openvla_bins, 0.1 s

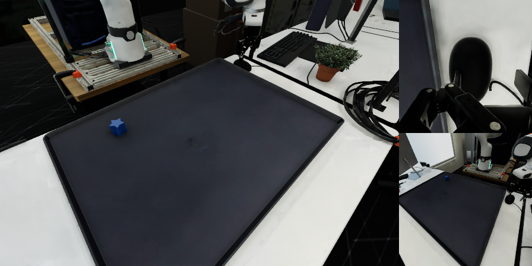R 220 -352 939, -3 69 72, 77 -45 46, 70. Camera 467, 3 -69 -73

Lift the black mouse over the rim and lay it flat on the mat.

127 130 127 128 128 128 204
